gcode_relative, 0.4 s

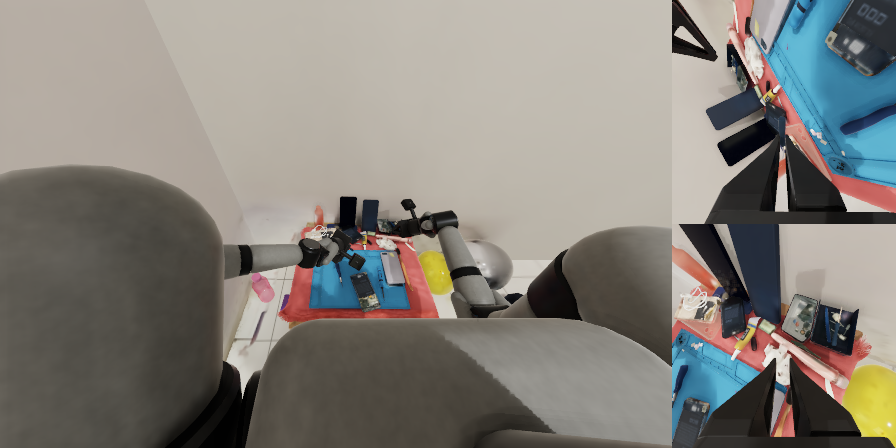R 603 -192 92, 54 41 -73, 38 -90 -22, 16. L 512 21 100, 57 -42 -71, -50 51 -70, 6. Base. Camera 64 61 667, 71 0 -71, 0 -100 0

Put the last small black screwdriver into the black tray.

T1 G91 G1 X-37.0 Y40.1 Z12.1 A8.5 B2.6 C6.0 S21.0
T2 G91 G1 X0.3 Y-15.3 Z5.3 A-5.6 B-1.0 C5.4 S1.0
